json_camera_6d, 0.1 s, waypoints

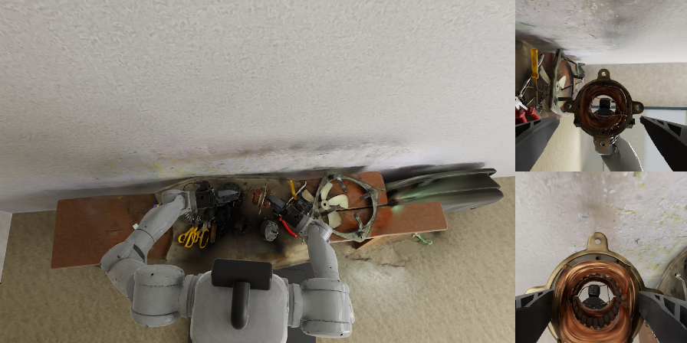R 41 118 1269, -80 -58 14, -6 31 95, 74. L -90 102 1263, 98 -11 18, 14 -31 -94, 78. Camera 1494, 1 -32 -95
{"right": {"position": [0.041, 0.118, 1.269], "rotation": [0.597, -0.750, 0.285, -0.057, 0.314, 0.948], "gripper": 0.074}, "left": {"position": [-0.090, 0.102, 1.263], "rotation": [-0.157, -0.945, 0.285, 0.136, -0.307, -0.942], "gripper": 0.078}}

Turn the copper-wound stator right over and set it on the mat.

{"right": {"position": [0.042, 0.122, 1.274], "rotation": [0.601, -0.747, 0.284, -0.049, 0.320, 0.946], "gripper": 0.033}, "left": {"position": [-0.145, 0.103, 1.243], "rotation": [-0.146, -0.963, 0.226, 0.326, -0.263, -0.908], "gripper": 0.079}}
